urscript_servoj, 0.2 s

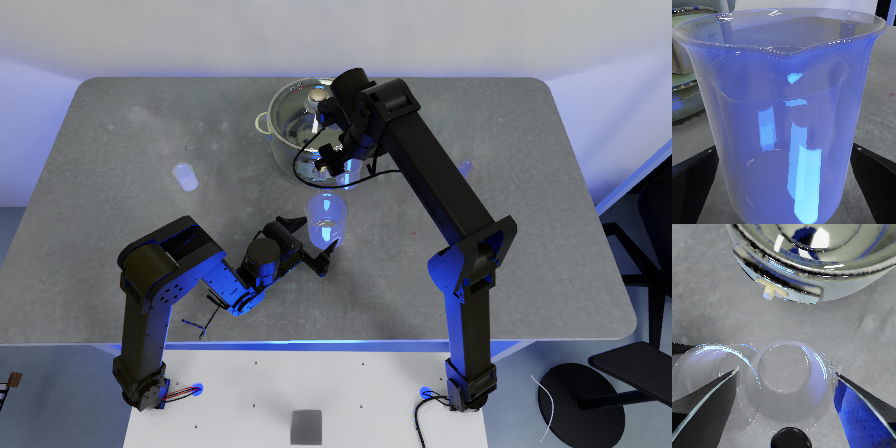R joints 31 118 129 -78 2 0, 413 -77 213, 32 17 -93, 49 -87 1, 59. L joints -41 119 35 74 -1 1, 339 -17 47, 71 -67 -22, -68 -73 -1, 85. Camera -90 -47 859, 48 -1 -87, 1 -100 1
servoj([0.5340, 2.0675, 2.2589, -1.3641, 0.0290, -0.0030]) # right
rq_move(84) # right
servoj([-0.7221, 2.0812, 0.6065, 1.2831, -0.0131, 0.0179]) # left
rq_move(9) # left

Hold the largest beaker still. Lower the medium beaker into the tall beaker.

servoj([0.5813, 2.0393, 2.2450, -1.3758, 0.0252, 0.0060]) # right
rq_move(114) # right
rq_move(34) # left
